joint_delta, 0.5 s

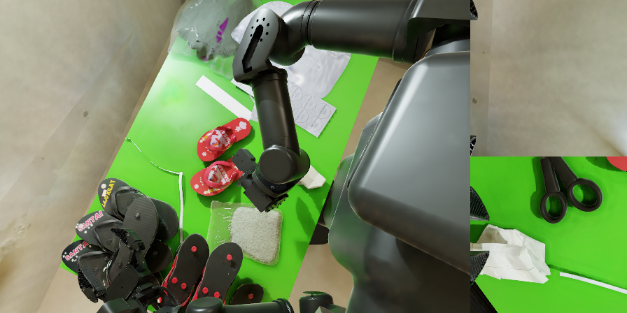R joints -63 -10 113 -123 -171 -54 -90, 67 -16 57, -44 -32 -84, -30 -83 47, 31. L joints 13 8 25 -127 7 35 -36, 486 323 210, 93 -28 -25, -28 -96 2, 105. Camera 220 84 810, 6 -14 -99, -93 -37 0

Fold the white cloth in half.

R473442481390515476515541
